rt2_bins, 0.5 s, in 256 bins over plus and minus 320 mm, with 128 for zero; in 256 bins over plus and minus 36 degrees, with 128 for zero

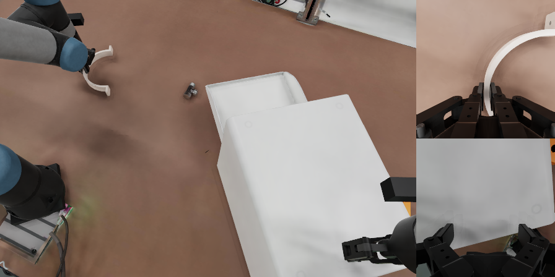R 141 -239 322, -3 -2 -100, 39 -92 1, 85. L 411 640 49, 0 0 -100, 48 -87 0, 8. Camera -1 -1 832, 39 18 -90, 41 -91 0

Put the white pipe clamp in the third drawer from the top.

0 128 128 128 128 128 128 0 129 111 162 128 130 66 255
